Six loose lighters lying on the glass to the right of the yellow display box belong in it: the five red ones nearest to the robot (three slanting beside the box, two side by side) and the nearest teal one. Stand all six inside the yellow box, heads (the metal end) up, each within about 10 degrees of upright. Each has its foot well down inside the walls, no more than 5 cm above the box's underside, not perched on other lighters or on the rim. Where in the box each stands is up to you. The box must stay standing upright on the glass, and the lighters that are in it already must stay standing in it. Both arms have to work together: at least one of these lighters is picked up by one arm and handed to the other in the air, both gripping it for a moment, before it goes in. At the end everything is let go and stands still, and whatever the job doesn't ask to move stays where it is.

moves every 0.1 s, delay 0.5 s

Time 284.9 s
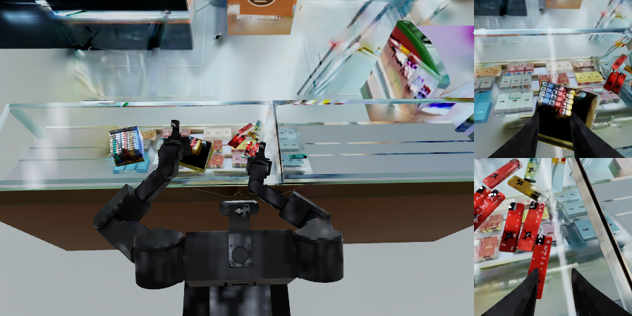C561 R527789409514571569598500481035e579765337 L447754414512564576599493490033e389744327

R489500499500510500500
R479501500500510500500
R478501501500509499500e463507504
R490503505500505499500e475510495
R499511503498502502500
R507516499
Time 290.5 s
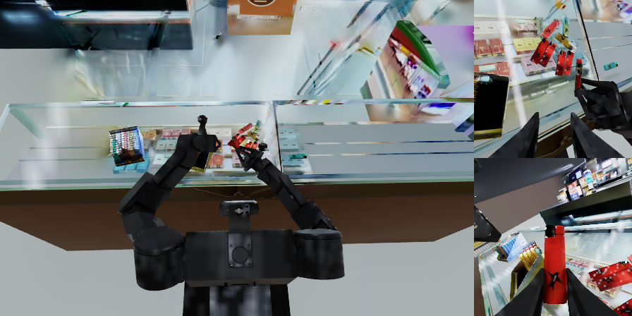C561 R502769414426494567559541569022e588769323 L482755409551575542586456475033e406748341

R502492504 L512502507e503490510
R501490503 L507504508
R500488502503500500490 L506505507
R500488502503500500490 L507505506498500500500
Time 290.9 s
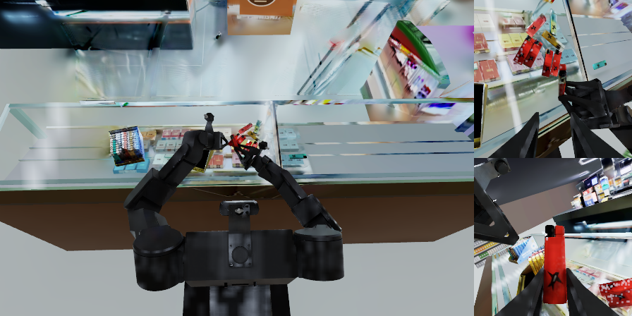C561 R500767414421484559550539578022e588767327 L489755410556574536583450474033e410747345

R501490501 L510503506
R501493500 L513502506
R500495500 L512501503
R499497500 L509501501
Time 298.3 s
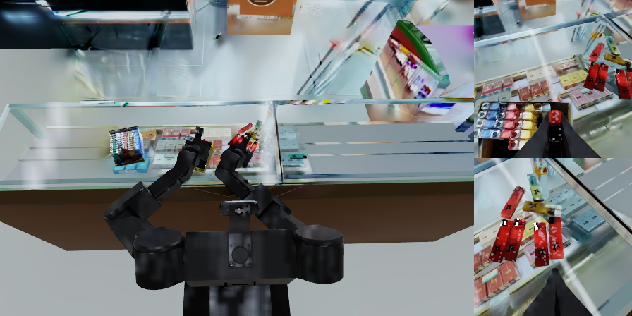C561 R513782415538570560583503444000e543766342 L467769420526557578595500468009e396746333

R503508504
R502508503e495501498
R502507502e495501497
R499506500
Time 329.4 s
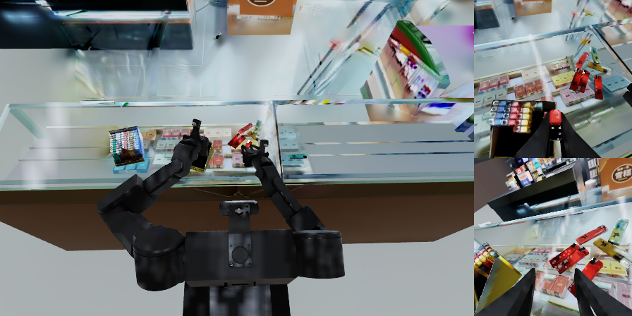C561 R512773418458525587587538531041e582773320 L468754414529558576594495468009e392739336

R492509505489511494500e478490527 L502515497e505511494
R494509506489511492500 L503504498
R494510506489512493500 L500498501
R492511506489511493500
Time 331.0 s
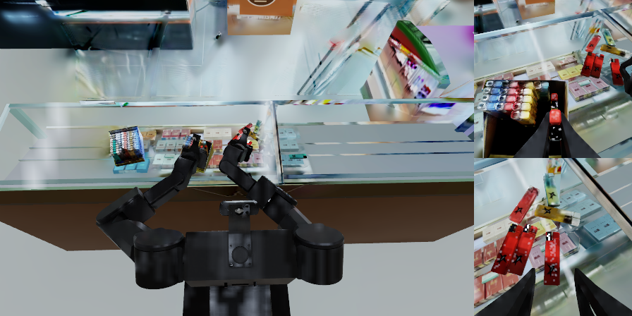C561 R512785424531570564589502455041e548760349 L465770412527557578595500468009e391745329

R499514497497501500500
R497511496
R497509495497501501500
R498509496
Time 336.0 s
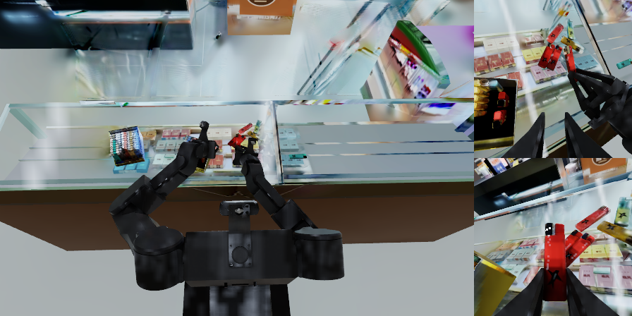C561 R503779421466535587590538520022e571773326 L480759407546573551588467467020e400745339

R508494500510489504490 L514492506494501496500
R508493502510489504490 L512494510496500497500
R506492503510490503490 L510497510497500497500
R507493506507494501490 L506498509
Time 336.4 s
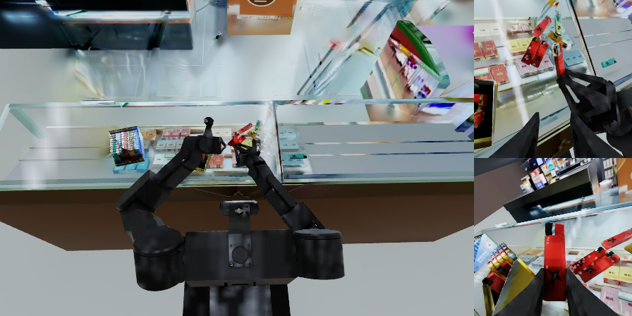C561 R500771418444513582577543546022e580772324 L487757408553575541585456470032e406745343

R504496503505495501490 L504498508
R501495500505494502490 L504497508
R502495502505495501490 L505497508e502491508
R504494503506495500490 L505497508e502491508
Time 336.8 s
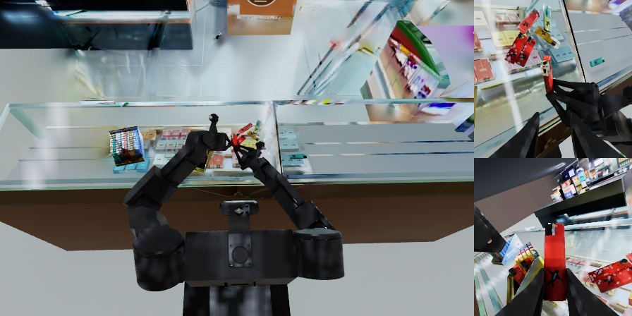C561 R500769415429496570562543566022e586769324 L493757409557575534582449473032e410746346

R504495502506495500490 L503499508
R505498503503498499490 L502502504
R504500504 L503501501
R503498502 L502498500
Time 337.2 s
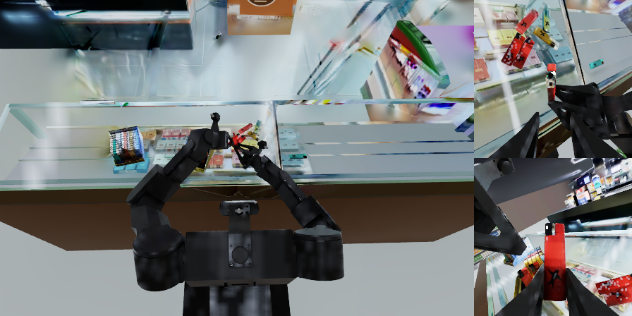C561 R500767415423487563554541574022e588767327 L495757412559574533581447474032e413746348

R502497501 L502498500
R503497501 L502498500
R502496501
R501497501
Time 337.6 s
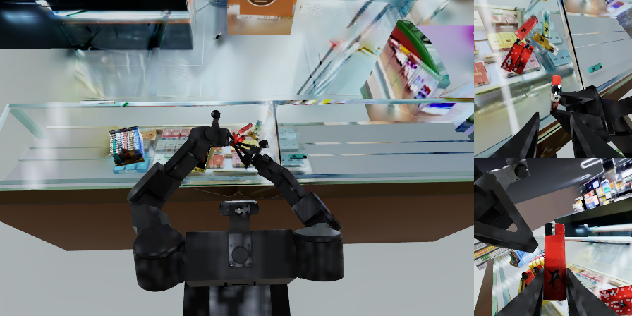C561 R500766415421482558549539578022e588765329 L495757414559574533581447474032e413744349

R499498500
hold
hold
L507505509
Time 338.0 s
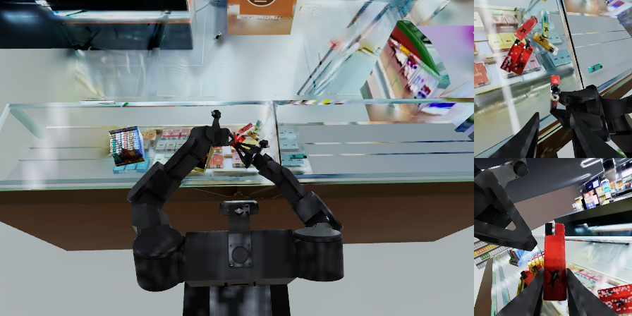C561 R501766415421483558549538578022e589765330 L495757414558574533581448474032e413744349

L514509519
L514510518498500500493
L510508512498500500493
L502505507499499500490
L501504504499499500494
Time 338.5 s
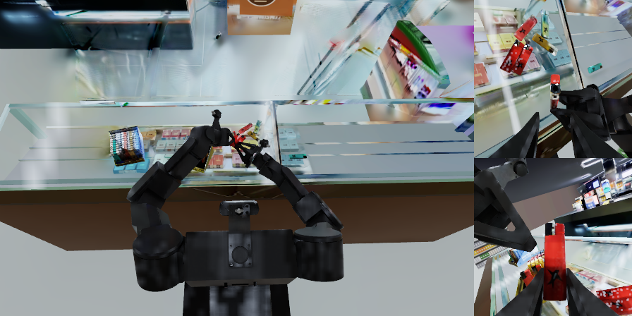C561 R501765416420483558549538579022e589764330 L496757415558574534581448473032e414744350

L502501501500500500477
L502500500500500500480
L502499500500500500491
L502499500500501500491
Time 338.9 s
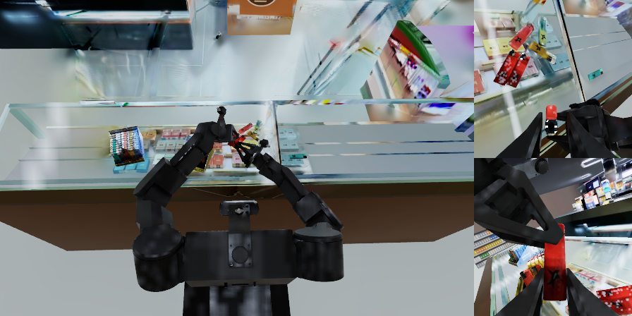C561 R501765416420483558549538579022e589764330 L500760421559574533581448473024e419743353

L502499500500501500491
hold
hold
R500500500500500500521 L502499500
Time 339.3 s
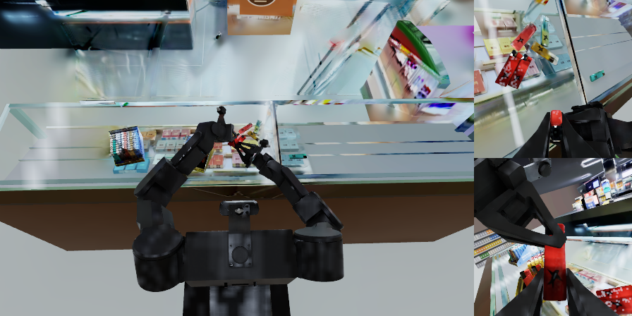C561 R501765416420483558549538579022e589764330 L500760421558574533581448474009e419743353

R499500499500500500521 L502499500
R499500500500500501514 L501498499
L498500500
L497500500
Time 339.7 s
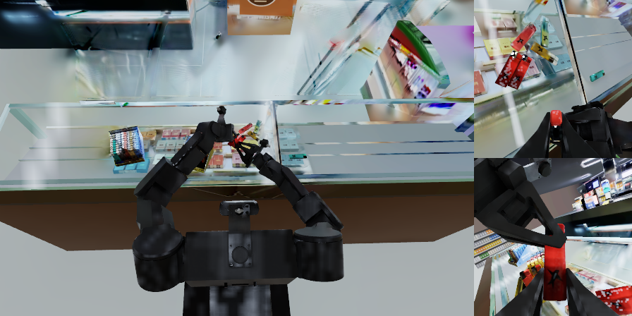C561 R501765416421483558549537579022e589764330 L500760422558574533581448474009e419743354

L496500501
L497500501
R511503492499501499500 L492492503502499501492
R521506484498502499500 L487483505503499502492
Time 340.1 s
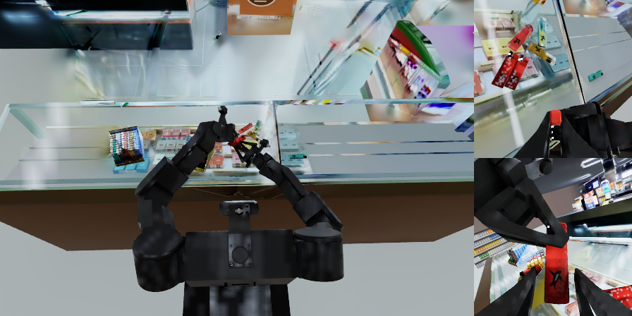C561 R501765416421483558549537579041e589764330 L501760421559574533581448473009e420743354

R519506486496506496500 L473484500508498505492
R511510494492509494500 L463490495514497507492
R499496496496505498500 L471498490510499506491
R497493499497506498500 L474506484508500507491
R496499502493510496500 L472505484511499508491
R491499497494507498500 L474505483509499506491e476507479
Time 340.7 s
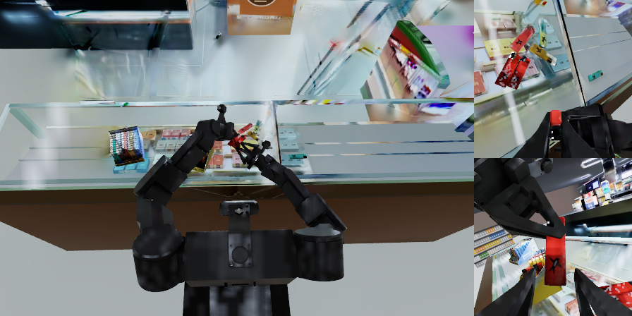C561 R505767414422486561552537577041e592764327 L499757422557574535582450473009e418741354

R487495495495506498500 L468506485509498507491e475506476
R493499500493509495500 L469504484511499507491
R491497498495506498500 L472500486510499506491
R489497497495506498500 L468502486510498507491
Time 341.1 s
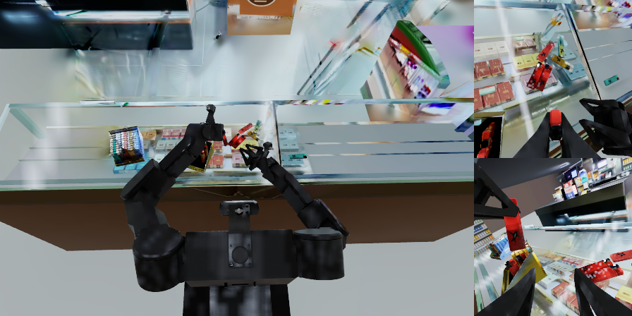C561 R508770415430500571566539565041e593766323 L487753420549572549587463468009e408740349

R492502500493509496500 L469501485512499507491
R489499497494506498500 L471504484509499506491
R485500497493507497500 L471508486508498507492
R489502500491511494500 L473509487510499507492
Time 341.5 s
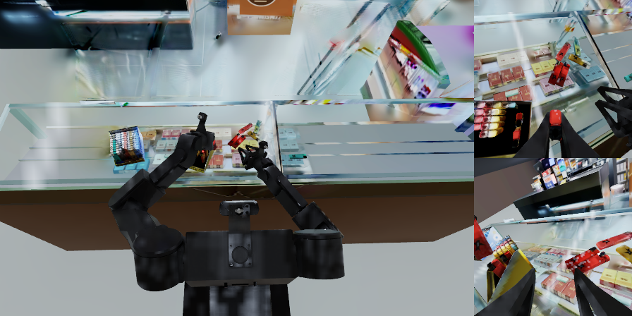C561 R507772416440513579576539552041e588769322 L475754415540569561591477466009e399741341

R484501500490510495500 L481523488506500505492
R482496502492510495500 L487535492501499503492e495512479
R486495505492511494500 L497541496e504518486
R486501505491511494500 L499544500
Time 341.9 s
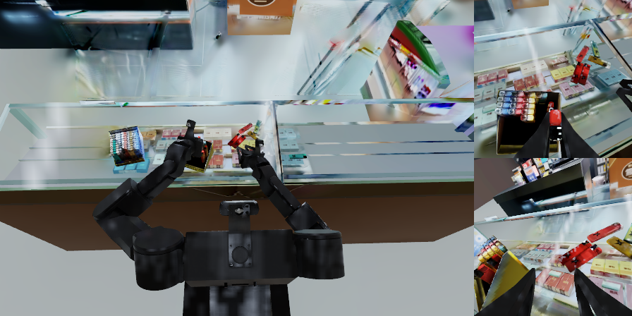C561 R506774417453526584585537537041e582771323 L462753412531562572594491467009e389740331

R487506505490511493500 L500528502
R488509505489511492500e473485530 L499514500
R489507506489511492460e473481533 L500505499
R490505507490511491460 L501505499
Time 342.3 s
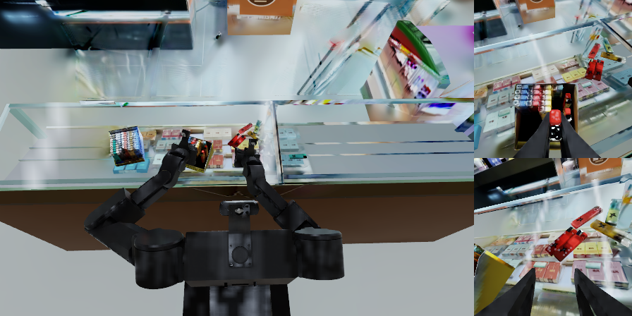C561 R505777417473543586594531514041e571772328 L456760409527556578594501466009e385741324

R490507506490512491475 L501505499
R489509505489511491495 L501505499
R493512510491509492500 L501505498
R498512514494507493500 L501503499
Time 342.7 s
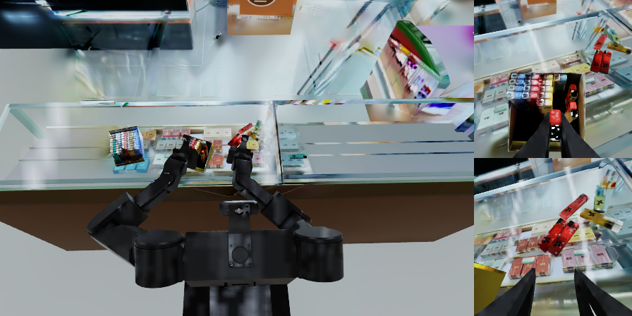C561 R502779419494558581598521492033e560768338 L456768410527557578595500468009e386744322

R501511508495505496500
R502509507497503499500
R502507508
R501507507
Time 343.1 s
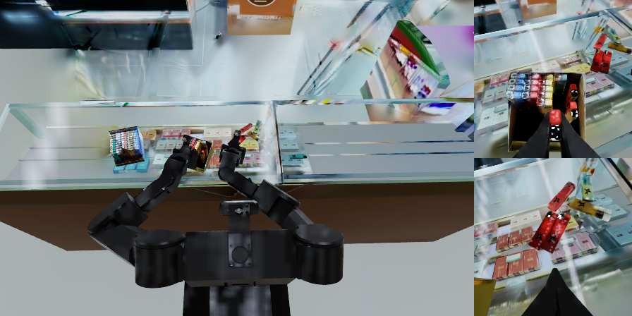C561 R499781421515569571596507474000e550761348 L456768409527557578595500468009e386745322

R501506505
R500506504
R499506504
R499507504
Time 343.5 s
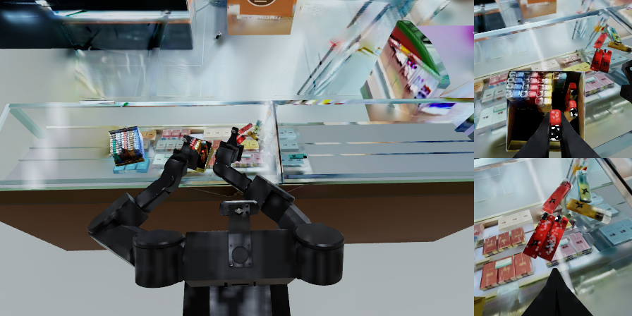C561 R500785425522570568595500469000e545757351 L456769409527557578595500468009e386745322

R499506503
R498504501
R497502499
R496501499
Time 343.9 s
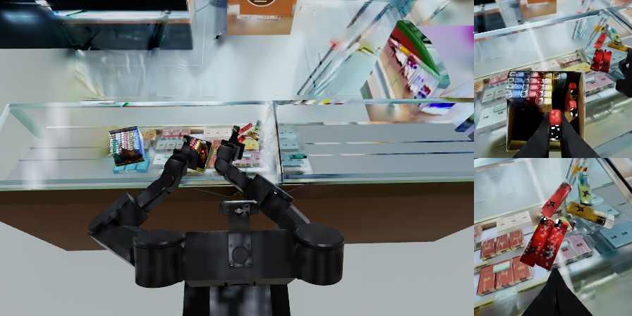C561 R501786427523570568595500468000e544758351 L456769409527557578595500468009e386745322

R497501499
R497501499
R497501499
hold
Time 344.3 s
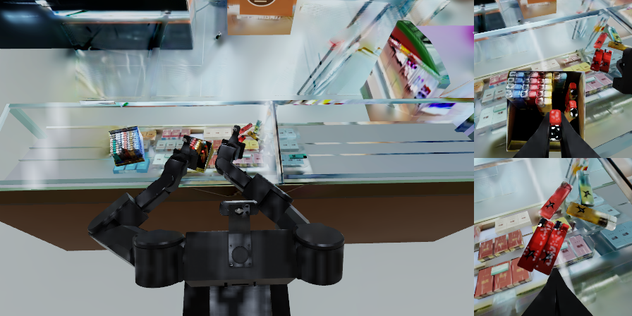C561 R502788429523570567595500468000e543758351 L456769409527557578595500468009e386745322

hold
hold
hold
R506503514 L501508500
R511504528 L501515500
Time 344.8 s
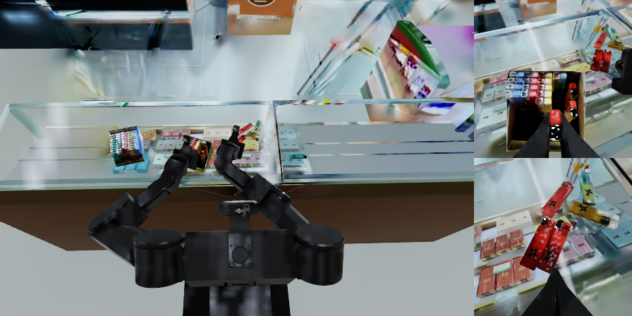C561 R501788428522571567595501468000e543758351 L456769409527557578595500468009e386745322

R516502529 L501519499
R511503517 L500520498
R503509506e499494505 L500519500
R499511500e499496503 L500519499
R501505501501499496500 L500517499
R501505500 L500512499
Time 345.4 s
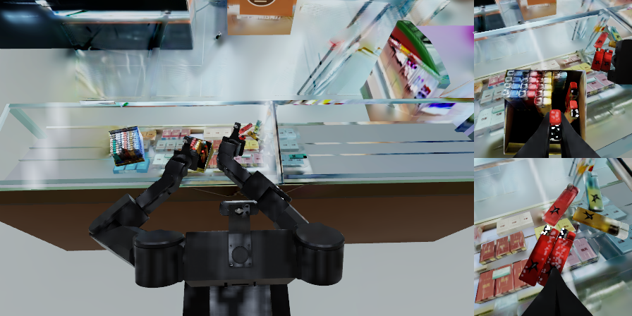C561 R503789435521571567595501469000e542756352 L456772410527556578595500468009e387746321

R499508498 L499509499
R498511495 L500505499
R498511493 L501504499
R507512490 L501502499500500501514
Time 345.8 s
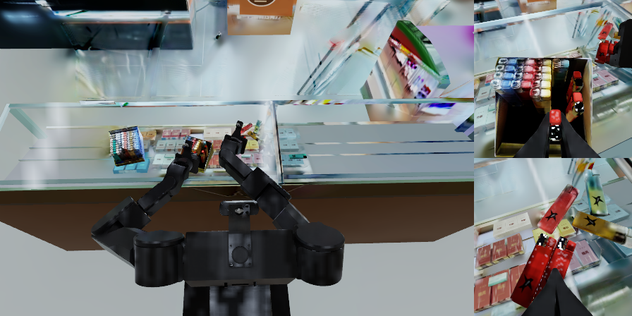C561 R504793437521572566595502467000e541754353 L456778410527557578595500468009e388748320

R513512487e518506496 L501502499500500501513
R519513485e524507495 L500499499500501500511
R527512488499500497500 L498496499
R524513488 L495491499
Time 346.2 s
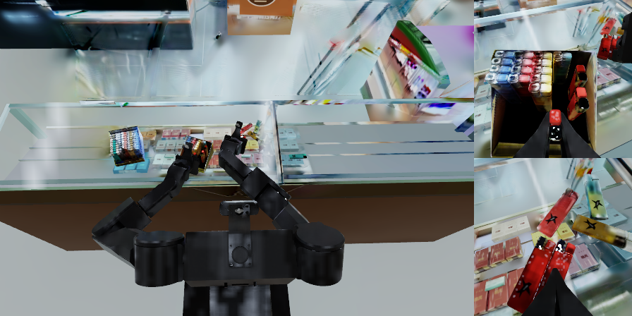C561 R504793438523570568595501468000e541755353 L456781410526557578595500468009e389749320

R518513487 L495486499
R513498489498500498500 L495480498
R511483491498500497500 L495476497
R508480498 L494478500
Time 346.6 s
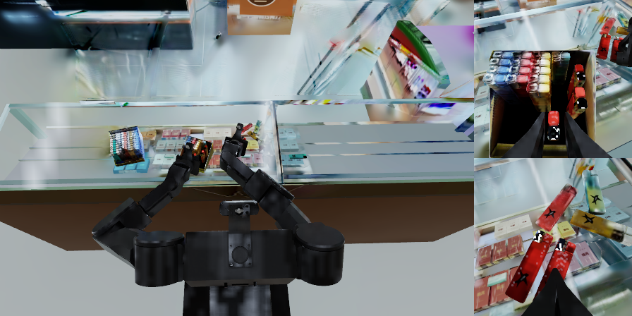C561 R506793436520570569595503469000e545756353 L457781410526557578595501467020e389749320

R497474501503502498540 L493463501502499499500
R487466498503507499540 L490450499
R486483501503503499534 L487444505503495499500e494489504
R485502504503498499514 L486454509502492498500e499494506
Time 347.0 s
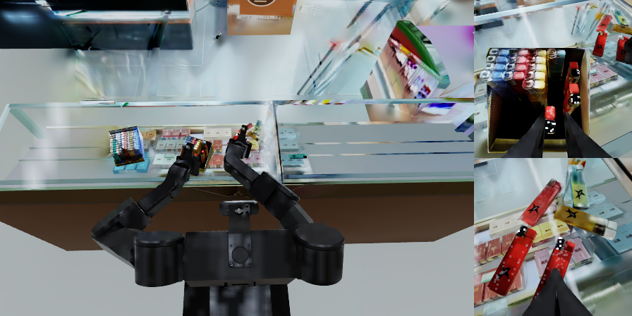C561 R509793432521573566594502467000e549756352 L457780408527559576594500467020e388748320

R499517500 L491467510501493497500
R507518497497502500500 L500477506502497498500
R505510497 L500479507502497497500
R501502499 L496482507500495498500
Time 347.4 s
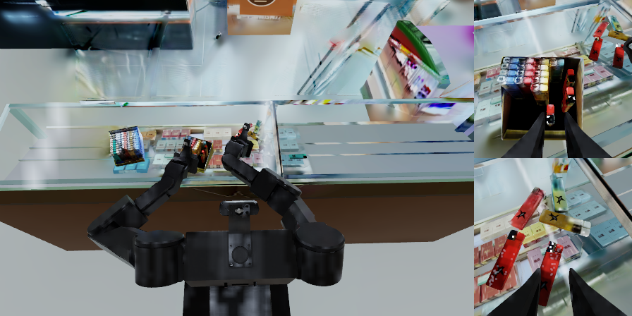C561 R510785430528571564592500460035e550753356 L455770406525561575595499469020e386745320

L495478510501494498500
R500501499 L496480510502496498500
R500501499 L496484508501497498500
R501501499 L494486507501496498500
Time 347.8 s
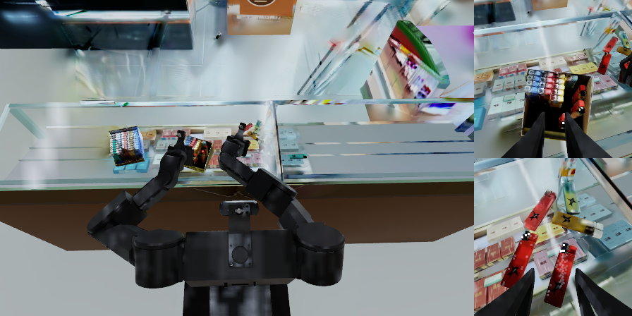C561 R508787432527571565592500461042e546753355 L451762408519562576597497478020e386744322

Re499505495 L495484508501496498500
Re499505495 L496486508500496498500
R498503498 L496487508502497499500
R496499499 L496490506
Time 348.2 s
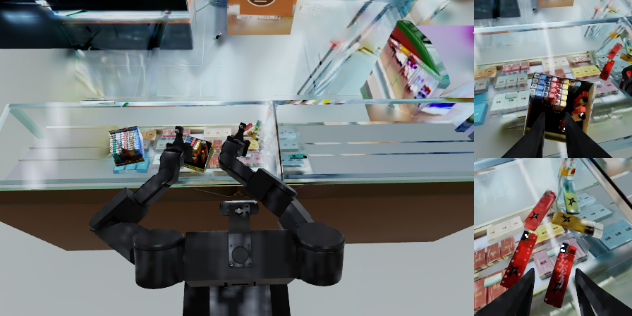C561 R508787432527571565592501461042e546753355 L449759410516563576599495484020e387743325

R498499500 L496492504
L496492504
L496492504
L496492504
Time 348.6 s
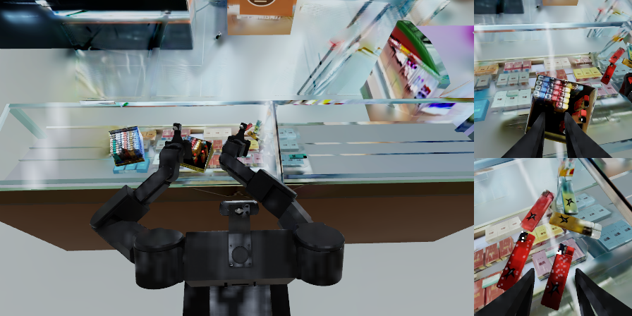C561 R509788431528571565592500461042e546754354 L449757411514564575599493488020e388743326

L497493503
L498496502
L499498501
hold
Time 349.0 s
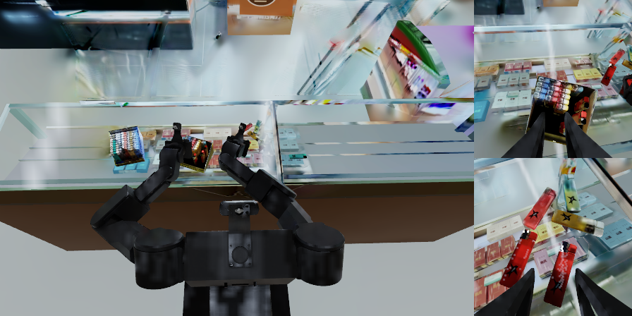C561 R508788431527571565592501461042e546754354 L448756412513564576599493488020e388743327

hold
hold
hold
R499503493500504499507
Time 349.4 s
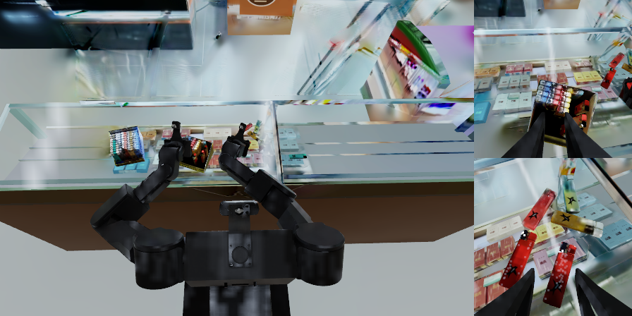C561 R508788431527571565592501461042e546754354 L448755412513563577599493489020e388742327

R497506486500507499507
R495512490499504500505
R500513497
R507513501
R508512501
R505510500
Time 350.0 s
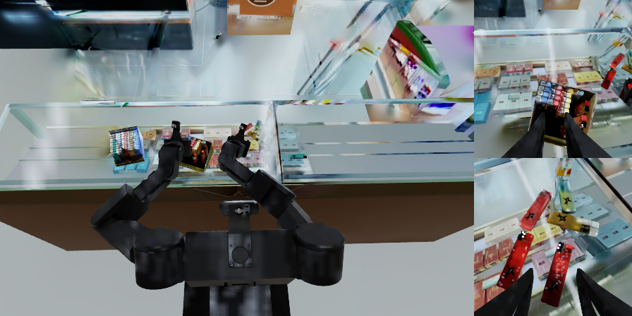C561 R509788430530570564590501457047e545755353 L448754413513563577599493489020e388742327

R502509499
R500507499
R500507499
R501507499
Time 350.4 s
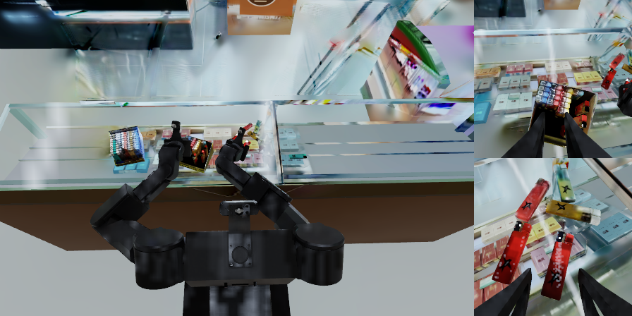C561 R508792429532570564589500455049e542757351 L448754413513563577599493489020e388742327

R501506500
R501506499499500500483
R500506499500500500483
R500504499500500500485
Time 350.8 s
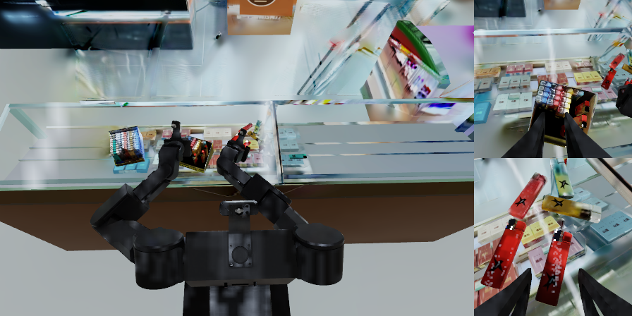C561 R509795429532570564589500455049e542758350 L448754413513563577599493489020e388742327

R500504498499500501495
R500504499
R500504499
R501504498
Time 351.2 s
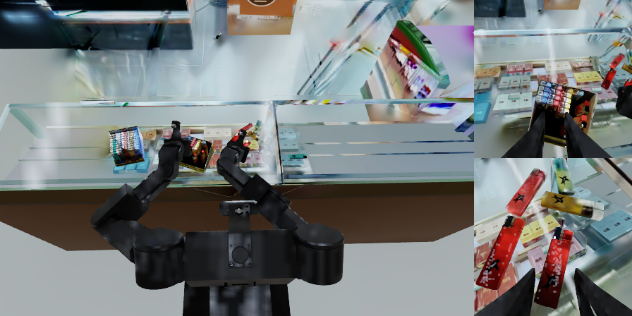C561 R509796429532570564589500455036e542759349 L448754413513563577599493489020e388742327

R501504498
R501503498499500500494
R501503498499500500494
R500503499
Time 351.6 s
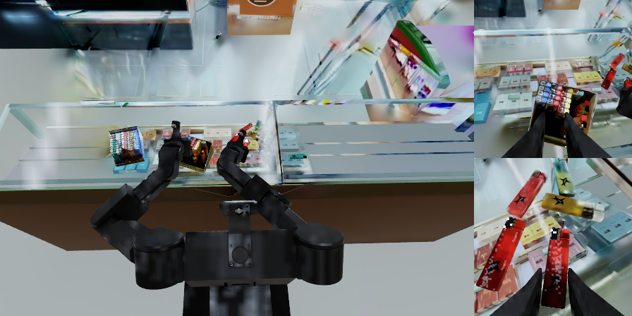C561 R509796429532569565589501455027e541759349 L448754413513563577599493489020e388742327

R500503499
R500504499
R500504499
R500503499499500500491
